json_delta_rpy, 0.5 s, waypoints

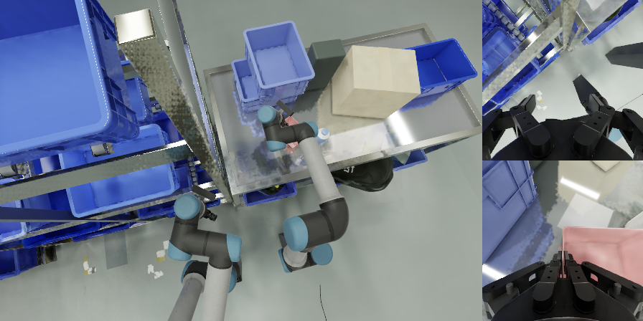R 683 -246 29, 17 -48 -86, -89 -44 7, 3. L 332 253 134, 0 1 -100, -65 -76 -1, 85. Camera 241 102 1106, 26 -7 -96, -26 -97 0

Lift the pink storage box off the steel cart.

{"right": {"position": {"x": -4.4, "y": 33.9, "z": 68.2}, "rotation": {"roll": 0.9, "pitch": 0.4, "yaw": 4.8}, "grip": 0.00}, "left": {"position": {"x": -0.1, "y": 0.0, "z": -0.1}}}
